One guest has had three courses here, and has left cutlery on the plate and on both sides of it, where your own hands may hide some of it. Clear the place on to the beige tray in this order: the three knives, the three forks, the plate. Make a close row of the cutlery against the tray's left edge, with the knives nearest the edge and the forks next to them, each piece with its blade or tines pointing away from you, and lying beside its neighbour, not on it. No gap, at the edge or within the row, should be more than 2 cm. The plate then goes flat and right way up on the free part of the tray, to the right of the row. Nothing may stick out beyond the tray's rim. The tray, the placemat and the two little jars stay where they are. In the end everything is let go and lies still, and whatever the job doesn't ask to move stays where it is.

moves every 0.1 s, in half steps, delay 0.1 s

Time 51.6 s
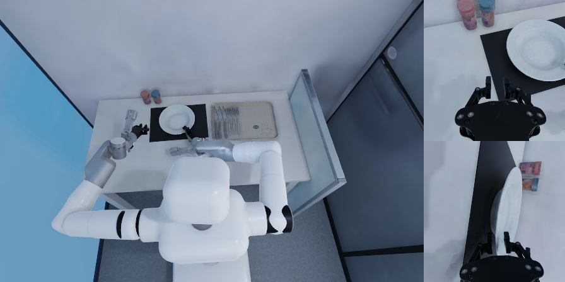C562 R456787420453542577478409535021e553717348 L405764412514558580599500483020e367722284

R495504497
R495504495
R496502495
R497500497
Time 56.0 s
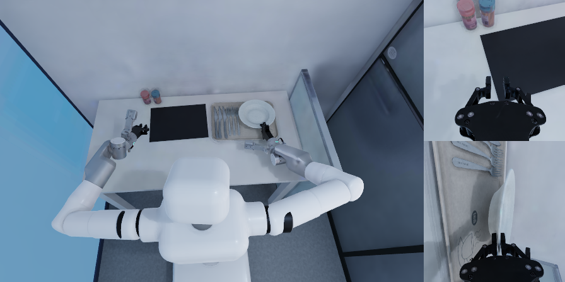C562 R565778420480537591492407536006e611701308 L405764412514558580599500483020e367722284

R504494505
R498484507
R498484509
R498484509
R498484509
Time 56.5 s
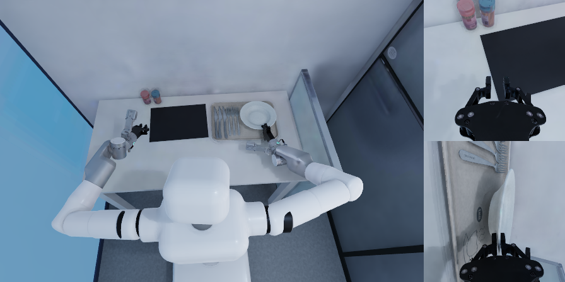C562 R567780420481537591492407537006e611702309 L405764412514558580599500483020e367722284

R498486507
R498488507
R499492504
R499496502
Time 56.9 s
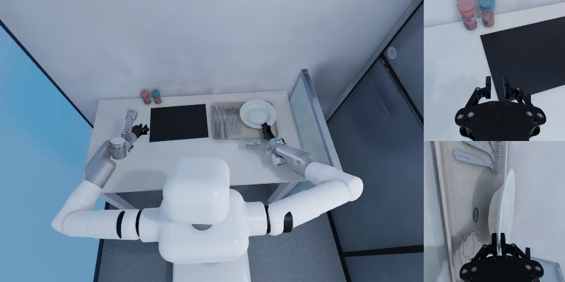C562 R567778421480536591493407535006e611702309 L405764412514558580599500483020e367722284

hold
hold
R500510500496500499495
R498522499493500498495
R500528500491500498495
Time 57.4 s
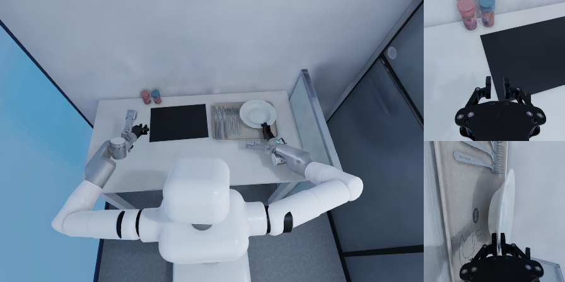C562 R566779421480537591492407536006e611702309 L405764412514558580599500483020e367722284

R502528499491500498495
R503528497493502498495
R501526498494500500495
R501520496
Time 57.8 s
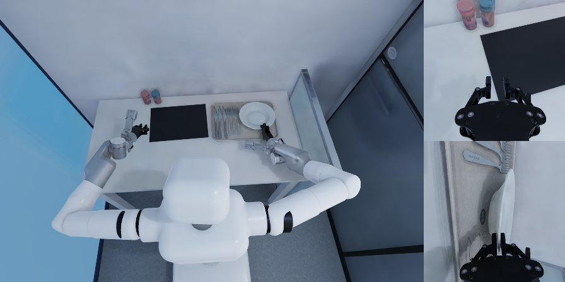C562 R566783422481541589491409540006e610702311 L405764412514558580599500483020e367722284

R502518493
R502516491
R504516491
R504516491
R504516491
R502514493
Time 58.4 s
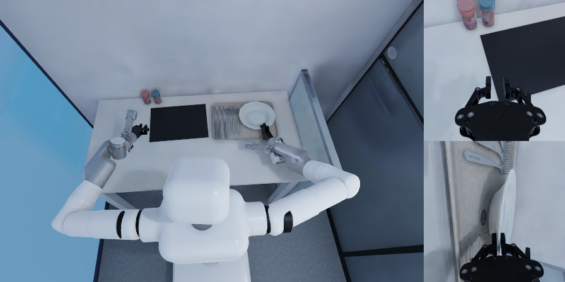C562 R566783422481541589491409540006e610703311 L405764412514558580599500483020e367722284

R503510495
R501506498
R501504498
R501504498
R501504498
R501504498
R501504498
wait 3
R499502498500502500520
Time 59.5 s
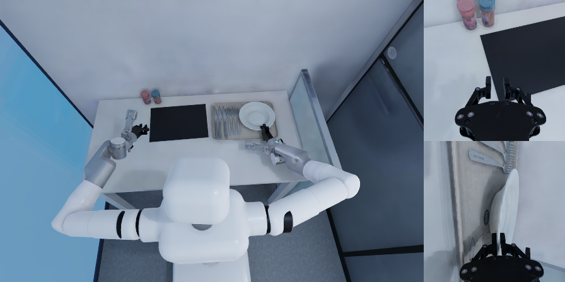C562 R566785421481542589491409541006e610703311 L405764412514558580599500483020e367722284

R500502500500502500520
R497492505502500499516
R496486507
R496488507
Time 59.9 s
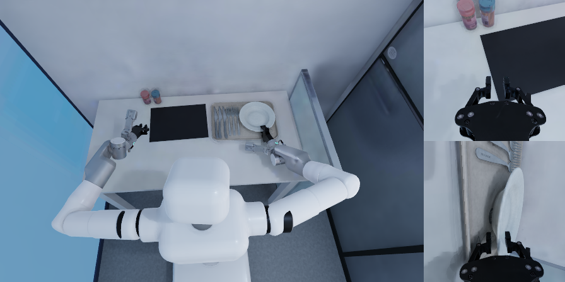C562 R566786420481543588491410542025e610703311 L405764412514558580599500483020e367722284

R499492504
R499496502
R502494485
R506492467
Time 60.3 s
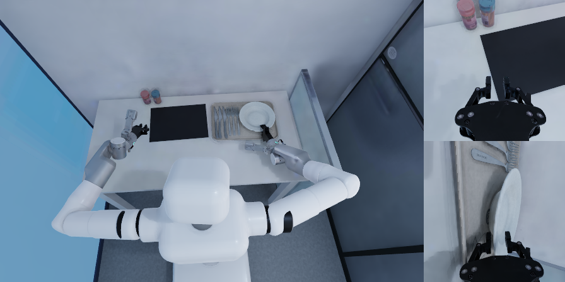C562 R566785420481543589491409542025e610703310 L405764412514558580599500483020e367722284

R512482453
R511470447
R503450443
R500434440
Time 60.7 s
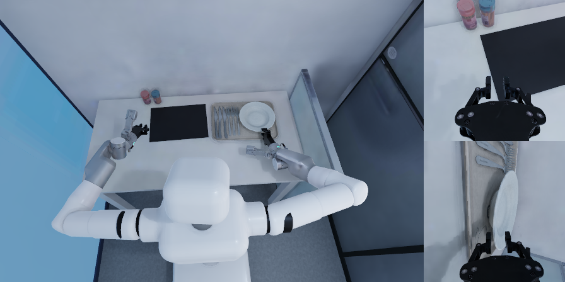C562 R567780411481543589491409542025e614699303 L405764412514558580599500483020e367722284

R499442452
R503456466
R502478483
R505492495
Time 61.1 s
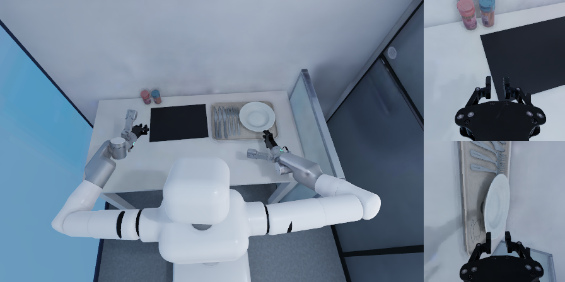C562 R566770403481542589491409542025e617695292 L405764412514558580599500483020e367722284

hold
hold
hold
hold
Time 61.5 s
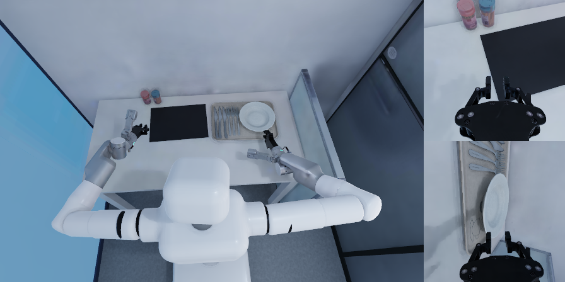C562 R566770403481542589491409542025e617694291 L405764412514558580599500483020e367722284

hold
hold
hold
hold
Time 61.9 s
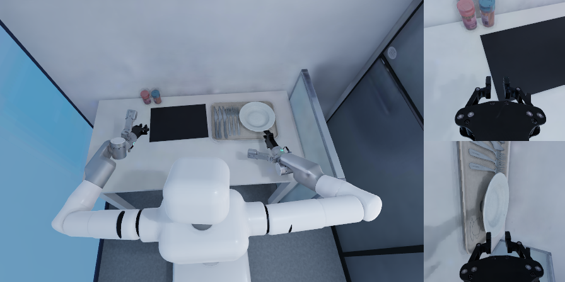C562 R566770402482542589491409542025e617694291 L405764412514558580599500483020e367722284

hold
hold
hold
hold
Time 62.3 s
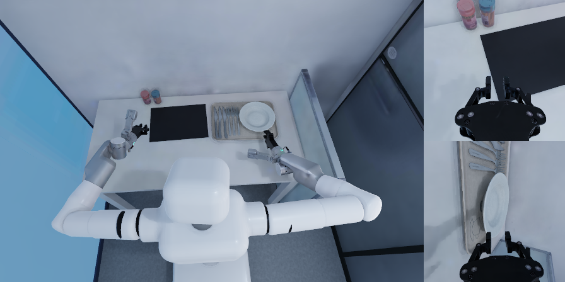C562 R566770402482543589491409542025e617694291 L405764412514558580599500483020e367722284

done
